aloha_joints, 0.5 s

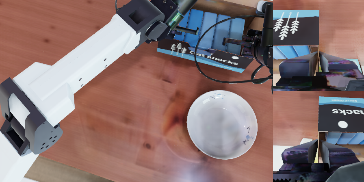R joints 14 126 112 -42 10 9, 541 -171 140, 57 1 -82, -6 100 -3, 3. L joints -31 140 136 -55 -15 -26, 534 54 130, 55 0 -83, -2 100 -1, 3. Camera 161 3 768, 28 9 -96, 30 -95 0
[-0.545, 2.441, 2.372, -0.965, -0.266, -0.460, 0.04, 0.253, 2.196, 1.950, -0.735, 0.171, 0.150, 0.04]

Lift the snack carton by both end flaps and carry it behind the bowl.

[-0.559, 2.501, 2.330, -0.883, -0.307, -0.485, 0.00, 0.222, 2.243, 1.875, -0.608, 0.109, 0.119, 0.00]
